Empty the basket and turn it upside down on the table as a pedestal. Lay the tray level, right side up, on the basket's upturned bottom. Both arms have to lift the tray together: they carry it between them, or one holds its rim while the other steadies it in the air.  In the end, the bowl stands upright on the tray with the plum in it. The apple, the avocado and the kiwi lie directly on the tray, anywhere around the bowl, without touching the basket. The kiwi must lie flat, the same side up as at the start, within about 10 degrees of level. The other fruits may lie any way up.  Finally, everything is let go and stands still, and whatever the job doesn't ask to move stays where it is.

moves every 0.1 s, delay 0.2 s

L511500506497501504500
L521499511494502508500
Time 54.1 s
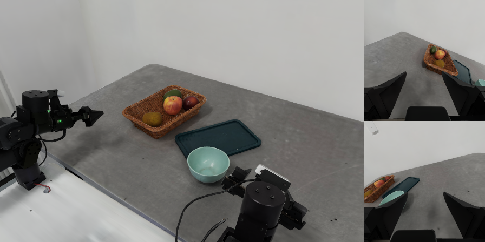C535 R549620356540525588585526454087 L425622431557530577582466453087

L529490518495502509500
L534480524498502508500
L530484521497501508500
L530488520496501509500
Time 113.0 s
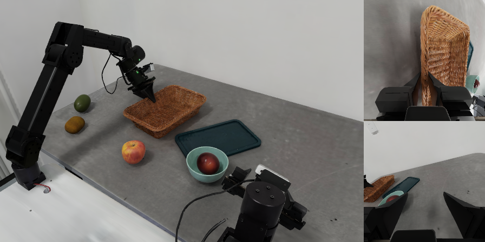C535 R549620356540525588585526454087 L468639479553583485564449443013

L501483498
L502486498
L504489499
L504492499
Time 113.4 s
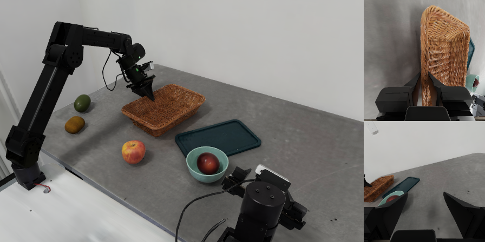C535 R549620356540525588585526454087 L467637479550585484566451444013

L504492499500500497490
L504492499
L504492499500500497490
L504492499500500497490
L504492499500500497490
L504492499500500497490
L504492499500500497490
L504493499499500497490
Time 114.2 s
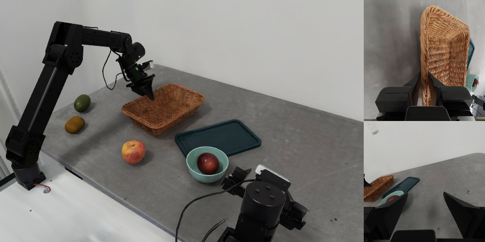C535 R549620356540525588585526454087 L467636479550585484566451444013

L503496499
L502497499
L502499499
L502499499
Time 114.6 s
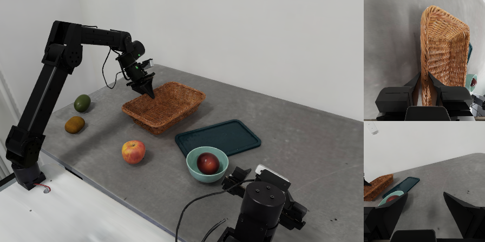C535 R549620356540525588585526454087 L467635479551585485566450443013

L502499499
L502499499
L502499499
hold
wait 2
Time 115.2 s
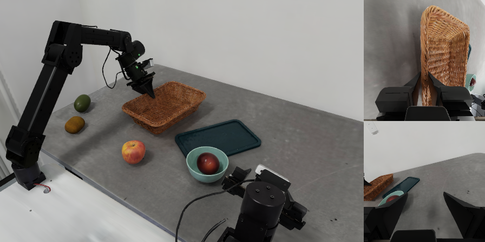C535 R549620356540525588585526454087 L468634479552584484565449444013

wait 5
L500493501505501501490
L499486503510503501490
L498477506516505502490
L499472508520507503490
